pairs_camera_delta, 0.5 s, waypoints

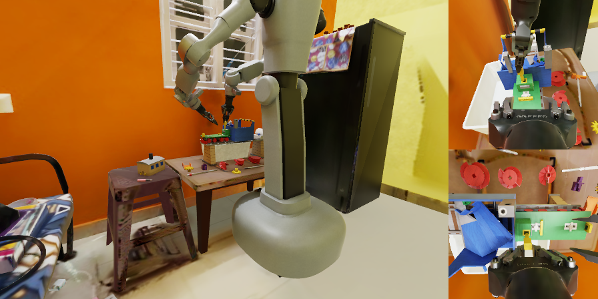R 6 -191 1442, -18 88 44, -85 9 -52, 16. L -62 -175 1375, 58 51 64, 52 37 -77, 59. Camera 450, 1 -97 -25

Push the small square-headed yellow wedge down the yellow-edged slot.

R: position x=+1 y=+4 z=-1 rotation rx=-0.3 ry=+0.1 rz=+0.0 grip=-16 | L: position x=+0 y=+0 z=+0 rotation rx=+0.0 ry=-0.1 rz=+0.0 grip=+1
